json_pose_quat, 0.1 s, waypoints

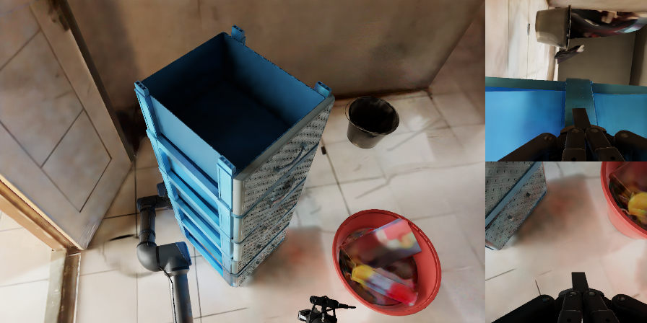R 258 -239 575, 47 -4 -88, 0 -100 4, 0. L 917 281 223, 47 -88 -1, 8 3 100, 0. Camera 3 4 1845, 54 8 -84, 19 -98 3
{"right": {"position": [0.258, -0.239, 0.575], "rotation": [0.020, 0.970, 0.006, 0.242], "gripper": 0.000}, "left": {"position": [0.917, 0.281, 0.223], "rotation": [0.689, 0.681, 0.205, 0.141], "gripper": 0.000}}

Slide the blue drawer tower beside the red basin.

{"right": {"position": [0.258, -0.240, 0.575], "rotation": [0.016, 0.970, 0.004, 0.244]}, "left": {"position": [0.914, 0.260, 0.227], "rotation": [0.689, 0.680, 0.207, 0.143]}}
